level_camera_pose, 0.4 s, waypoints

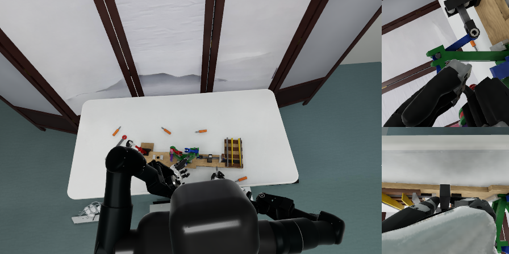R 126 1095 307, -5 71 71, -100 0 -7, 12, tips -18 143 184, -14 175 188, -25 143 149, -46 148 144, -68 151 138. L -20 1018 376, 42 10 90, -40 91 9, 21, tips 44 121 189, 45 182 194, 49 130 149, 69 135 140, 89 138 130. Camera 1143, 0 88 47, 100 0 0
R531774327495571571400500493012t500500500i500500500m500500500r500500500l500500500 L495755344542510590460591509021t500500500i500500500m500500500r500500500l500500500

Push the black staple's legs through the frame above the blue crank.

R530771326497565576402514484000 L483757337548518586467594499027t500501500i500499500
